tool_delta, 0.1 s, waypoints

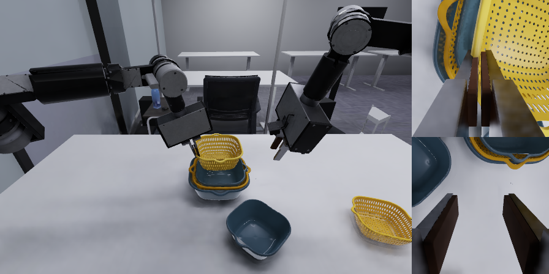R 186 292 436, -15 94 29, 2 -29 96, 30. L -34 359 527, 23 95 21, 93 -28 25, 2. Base. Camera 537, -1 49 87, 100 1 0

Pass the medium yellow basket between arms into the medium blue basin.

R500500501502500500500 L490509503500500500498
